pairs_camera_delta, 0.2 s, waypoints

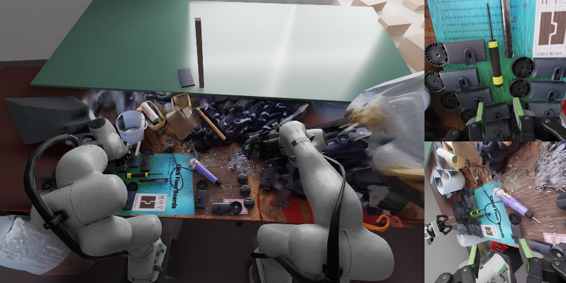R 182 48 1104, -73 18 66, 62 57 53, 60. L -465 110 1225, 1 54 84, 7 84 -54, 44. Camera 1260, -1 -55 -83

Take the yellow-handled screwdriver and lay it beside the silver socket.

R: grip=-1 | L: position x=-1 y=-4 z=-7 rotation rx=-0.3 ry=-0.3 rz=+0.1 grip=-1
